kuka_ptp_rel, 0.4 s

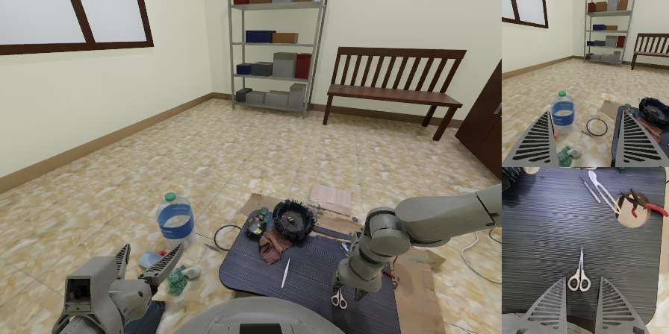R joints 58 -62 -154 -123 150 -1 -46, 353 -280 46, 8 -3 -100, -32 -95 0, 57. L joints 127 -4 -8 -164 -6 16 -6, 341 254 294, 94 -1 -34, 0 -100 3, 119. Base. Camera 37 26 727, 84 -1 -55, -1 -100 1

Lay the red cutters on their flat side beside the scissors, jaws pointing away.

R: PTP_REL {A1 8.60, A2 -5.54, A3 -9.89, A4 0.84, A5 -20.59, A6 -9.91, A7 7.87}
R: GRIP(58.9)
